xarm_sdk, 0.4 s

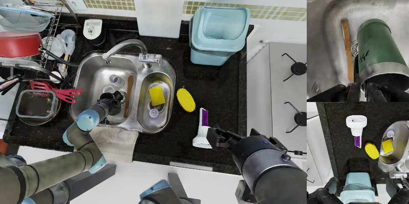R 364 -368 427, 46 -1 -89, 3 100 0, 87. L 508 113 -19, 51 0 -86, 4 100 3, 9. Camera 303 -196 887, 23 9 -97, 13 -99 -6
right.set_servo_cartesian([363.8, -367.9, 427.2, -179.9, 27.7, 178.4])
right.set_gripper_position(847)
left.set_servo_cartesian([507.9, 113.3, -18.7, 178.1, 30.4, 176.8])
left.set_gripper_position(84)

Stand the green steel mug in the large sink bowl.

right.set_servo_cartesian([363.8, -367.9, 427.3, -179.8, 27.7, 178.5])
right.set_gripper_position(850)
left.set_servo_cartesian([506.1, 113.5, -28.8, 178.0, 30.4, 176.8])
left.set_gripper_position(5)
